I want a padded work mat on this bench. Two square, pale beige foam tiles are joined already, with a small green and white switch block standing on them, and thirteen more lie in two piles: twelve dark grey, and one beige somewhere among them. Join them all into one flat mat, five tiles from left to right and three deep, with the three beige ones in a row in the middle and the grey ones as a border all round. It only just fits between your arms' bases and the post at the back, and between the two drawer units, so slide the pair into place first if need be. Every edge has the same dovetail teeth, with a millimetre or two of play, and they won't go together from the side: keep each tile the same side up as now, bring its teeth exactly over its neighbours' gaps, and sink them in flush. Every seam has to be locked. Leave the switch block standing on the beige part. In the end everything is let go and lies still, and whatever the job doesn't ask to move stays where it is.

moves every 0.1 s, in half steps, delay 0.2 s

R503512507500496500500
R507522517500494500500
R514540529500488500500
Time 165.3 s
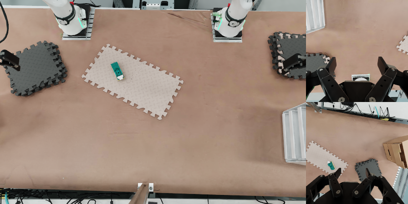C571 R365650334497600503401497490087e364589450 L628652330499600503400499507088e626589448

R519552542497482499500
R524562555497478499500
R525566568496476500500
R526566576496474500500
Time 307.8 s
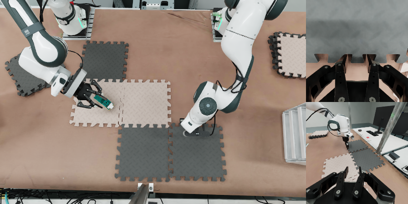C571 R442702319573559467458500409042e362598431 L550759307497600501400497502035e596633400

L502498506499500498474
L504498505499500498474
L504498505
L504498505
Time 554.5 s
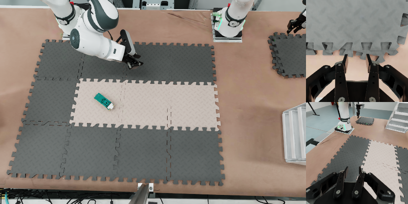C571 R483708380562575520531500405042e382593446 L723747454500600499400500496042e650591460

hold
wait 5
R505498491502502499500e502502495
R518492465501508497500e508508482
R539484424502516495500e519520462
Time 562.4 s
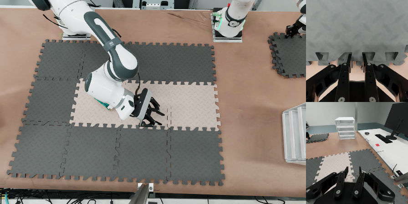C571 R509703299576561476469500405042e405630414 L723755451500600499400500496026e658595453

L496500501
L497502503
L497502503
L497502503
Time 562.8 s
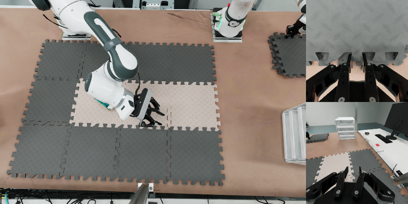C571 R509703299576561476469500405042e405630414 L723755451500600499400500496026e658594454

L497502503
hold
hold
hold
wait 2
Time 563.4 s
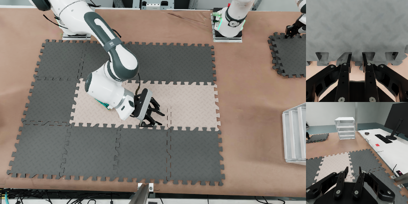C571 R509703299576560475469500405042e405630414 L722755451499600499400499496026e657594454

L499476498500502500490
L499452496500504500490
L482448475500522500490
L462452453500534500490
L446466433500544500490
L436482426500550500490
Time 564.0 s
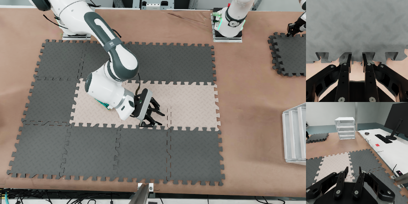C571 R509703299576560475469500405042e405630414 L723751451500600499400500502026e654593456

L434490425502552499490
L436494424502556499490
L438494424502556499490
L439494421501556497490
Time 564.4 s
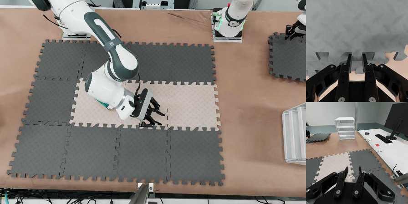C571 R509703299576560475469500405042e405630414 L714748441499600498403499526026e647590459

L441494420501554497490
L441494420500552496490
L441494420500550496490
L441494420500548496490
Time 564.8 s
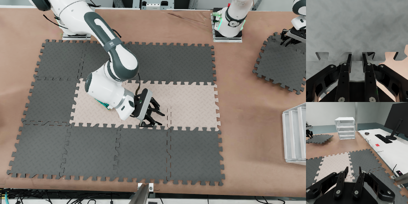C571 R509703299576560475469500405042e405630414 L705748430497600499414498551026e643589459

L441494420500546496490
L441494420500542496490
L439494423500540496490
L439494423500538496490
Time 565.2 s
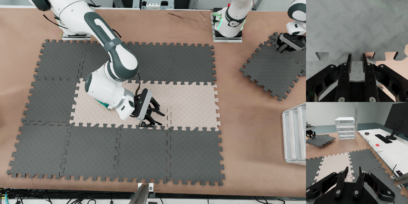C571 R509703299576560475469500405042e405630414 L695747418497600499427498569026e640588458

L439496423500534496490
L439496421500530496490
L439496421500526496490
L437496417499522498490
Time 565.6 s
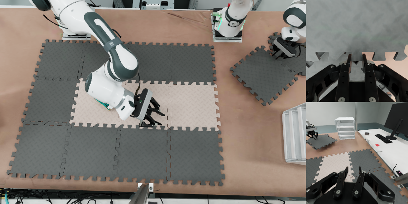C571 R509703299576560475469500405042e405630414 L686747407497600500441499581026e638588456

L438496415499516498490
L439496410499512498490
L436500409499508498490
L434502410
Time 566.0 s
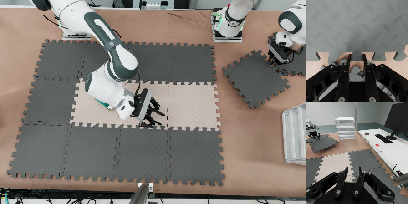C571 R509703299576560475469500405042e405630414 L677746398498600500452500588026e636588454

L434506410
L433510408
L433516408505496502490
L433520406505494502490
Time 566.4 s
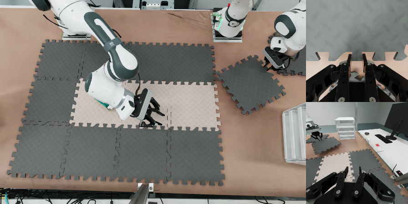C571 R509703299576560475469500405042e405630414 L668744386500600497455502589026e633588452

L432522404505490502490
L432524404505488502490
L432524404507486502490
L434524404507484502490
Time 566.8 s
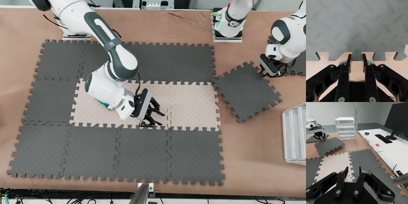C571 R509703299576560475469500405042e405630414 L659743375500600497454503589026e632589448

L438524402507480502490
L439524401507478502490
L441526401506474500490
L442526398506472500490
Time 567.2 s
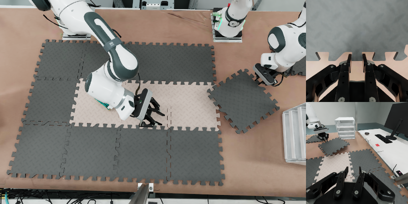C571 R509703299576560475469500405042e405630414 L650743363499600497447502585026e632591441

L444528397506468500490
L446528397506466500490
L450530395506460498490
L452530394506454498490
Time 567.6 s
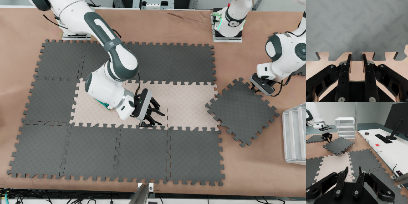C571 R509703299576560475469500405042e405630414 L642743351498600497435501576026e631594434

L457532397507450497490
L462532399507448497490
L467534399507446497490
L469534400507444495490
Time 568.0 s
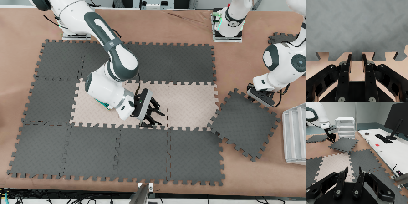C571 R509703299576560475469500405042e405630414 L635742338497600497420499559026e630597427

L467534399507444495490
L464536398506444498490
L461538395506446498490
L458540394506448498490
